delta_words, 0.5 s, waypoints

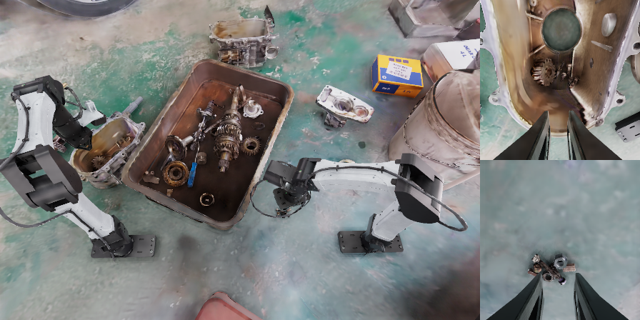R 152 875 299, -6 100 3, 94 5 34, 30. L -498 749 449, 0 100 -1, 82 -1 -57, 18. Camera 928, 0 88 47, 100 0 0

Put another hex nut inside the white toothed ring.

R right 2 down 37 tipnear 2 tipright 5 close 6 L right 0 close 1
